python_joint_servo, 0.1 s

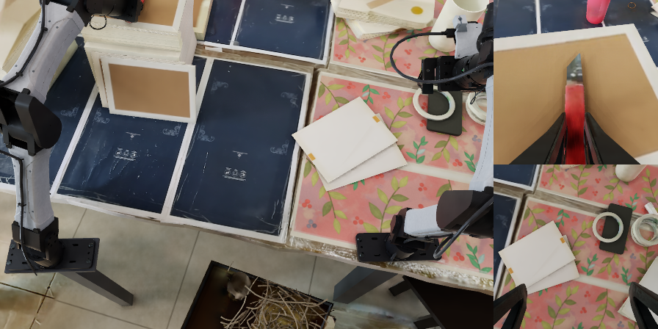R joints -13 76 98 -84 -6 -13, 272 -462 307, 48 -1 -88, 1 -100 2, 98. L joints -20 125 134 -54 2 -1, 539 209 258, 65 -28 -70, -36 -93 3, 19. Camera -256 -29 1026, 43 -2 -90, -3 -100 1
right.servo_j([-0.224, 1.331, 1.715, -1.466, -0.099, -0.220])
right.gripper.move(0.098)
left.servo_j([-0.357, 2.188, 2.343, -0.936, 0.027, -0.012])
left.gripper.move(0.019)

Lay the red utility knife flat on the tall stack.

left.servo_j([-0.349, 2.205, 2.373, -0.944, -0.007, -0.002])
left.gripper.move(0.000)
